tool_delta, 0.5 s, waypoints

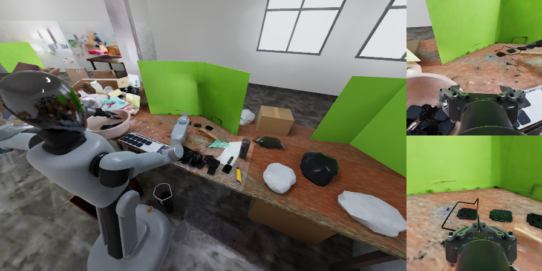R -152 803 1179, 3 60 80, 99 6 -8, 4. L -751 657 1060, 59 57 57, 71 -3 -71, 101. Camera 904, 1 63 77, 100 -1 0

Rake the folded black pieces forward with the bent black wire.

R508497511498498502496
